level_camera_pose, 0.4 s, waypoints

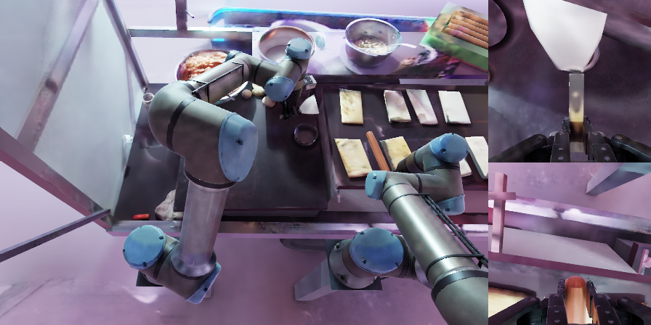R 497 907 434, -2 98 19, -99 0 -14, 24. L 153 886 710, 0 100 0, 35 0 -94, 16. Camera 1289, -1 87 49, 100 1 0
R624727359498598519401500486024 L538722428500600500535500406016

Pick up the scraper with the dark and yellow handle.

R624727359498598519401500486000 L577728415500600500516500401000
